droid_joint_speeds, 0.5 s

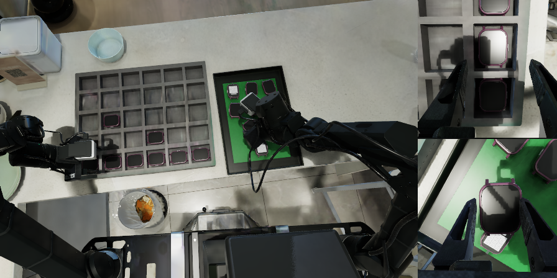R joints 37 118 -59 -3 -4 -3, 347 -84 89, 38 28 -88, 61 -80 1, 41. L joints 24 117 -57 36 -31 114, 270 365 91, 3 -50 -86, -100 -6 0, 59. Camera 134 56 799, 25 -1 -97, -6 -100 0

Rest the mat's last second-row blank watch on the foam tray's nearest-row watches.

[0.27, 0.54, -1.13, 0.76, 0.48, -0.94, 0.67, 0.00, 0.00, 0.00, 0.00, 0.00, 0.00, 0.40]
